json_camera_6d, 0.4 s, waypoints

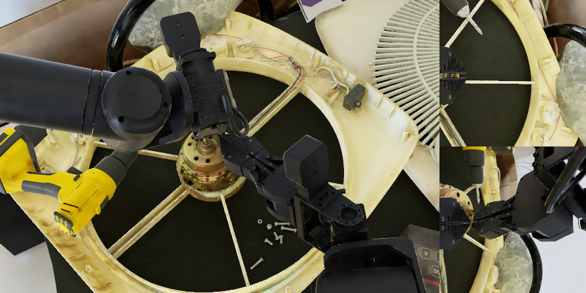R 13 -3 815, -63 -43 64, 75 -56 35, 0. L -38 -45 860, -11 16 98, 96 -25 15, 6. Camera 848, 1 -48 -88
{"right": {"position": [0.013, -0.003, 0.815], "rotation": [-0.208, -0.702, -0.681, 0.746, -0.564, 0.353], "gripper": 0.000}, "left": {"position": [-0.038, -0.045, 0.860], "rotation": [-0.268, -0.955, 0.129, 0.957, -0.249, 0.148], "gripper": 0.006}}

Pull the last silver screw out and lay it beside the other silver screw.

{"right": {"position": [0.014, 0.000, 0.817], "rotation": [-0.209, -0.710, -0.672, 0.748, -0.559, 0.358], "gripper": 0.000}, "left": {"position": [-0.055, -0.062, 0.854], "rotation": [-0.269, -0.954, 0.130, 0.957, -0.249, 0.148], "gripper": 0.000}}
